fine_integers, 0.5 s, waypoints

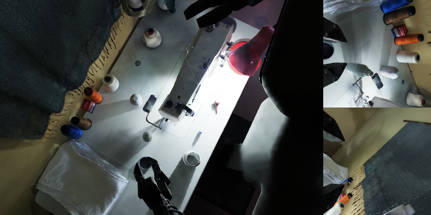R 275 -207 381, 53 85 -8, 59 -43 -68, 79. L 213 212 123, 59 -41 -70, -57 -82 1, 38. Camera 179 149 1000, 8 -16 -98, -88 -47 0
27465,-20694,38091,-17466,-2317,-10300,7857,21297,21188,12307,25701,-7963,10863,3811

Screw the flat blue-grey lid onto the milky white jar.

27462,-20690,38088,-17467,-2322,-10286,7811,20102,22882,6139,25838,-7852,10731,7675
